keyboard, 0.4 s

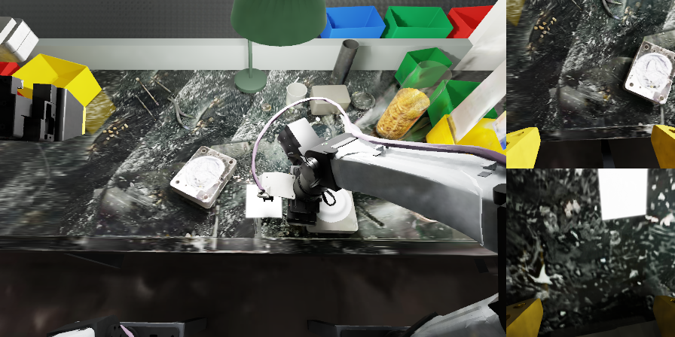R 99 539 223, -8 99 14, 9 -13 99, 75. L -280 242 213, 1 88 48, 100 2 -5, 77. Camera 559, -1 87 50, 100 1 0

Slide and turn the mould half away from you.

R> a7 r37 w2 z2 L> d61 f59 w47 k5 e7 j1 x21
